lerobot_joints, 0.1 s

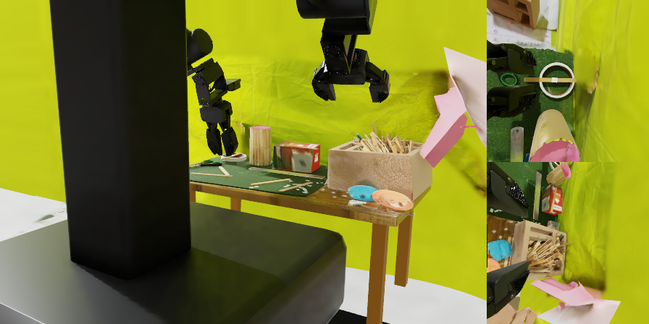R joints 47 -12 2 -118 -8 10 0, 268 -229 218, 80 12 -58, 14 -99 -1, 82. L joints -18 19 -32 -60 51 40 23, 406 223 35, 31 1 -95, 4 -100 0, 19. Camera -768 -576 310, 83 52 -21, 53 -85 0
{"right_j1.pos": 47.2, "right_j2.pos": -11.9, "right_j3.pos": 1.7, "right_j4.pos": -118.1, "right_j5.pos": -7.5, "right_j6.pos": 10.5, "right_j7.pos": 0.3, "right_grip.pos": 100, "left_j1.pos": -17.9, "left_j2.pos": 19.1, "left_j3.pos": -32.1, "left_j4.pos": -59.6, "left_j5.pos": 50.9, "left_j6.pos": 40.4, "left_j7.pos": 23.2, "left_grip.pos": 23}

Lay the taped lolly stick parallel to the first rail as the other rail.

{"right_j1.pos": 47.2, "right_j2.pos": -11.9, "right_j3.pos": 1.7, "right_j4.pos": -118.1, "right_j5.pos": -7.5, "right_j6.pos": 10.5, "right_j7.pos": 0.3, "right_grip.pos": 100, "left_j1.pos": -18.7, "left_j2.pos": 18.4, "left_j3.pos": -32.6, "left_j4.pos": -57.2, "left_j5.pos": 50.0, "left_j6.pos": 39.2, "left_j7.pos": 22.1, "left_grip.pos": 23}
